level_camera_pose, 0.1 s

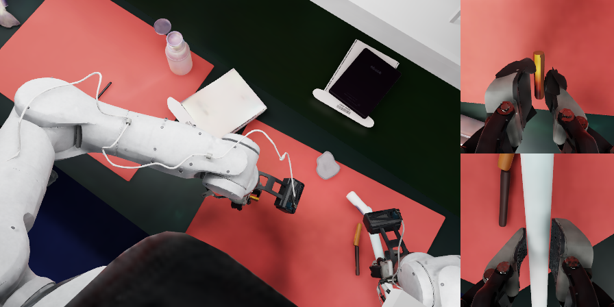R 335 975 -6, -4 99 12, 98 2 18, 21. L 39 973 147, 15 99 -6, -36 0 -93, 8. Camera 1029, 0 97 24, 100 0 0
R584744249496599512598502518021 L510743287515599494464500407008

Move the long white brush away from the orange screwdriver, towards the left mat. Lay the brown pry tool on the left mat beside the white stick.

R576736258496599513599503512000 L498736291517598497484500401000
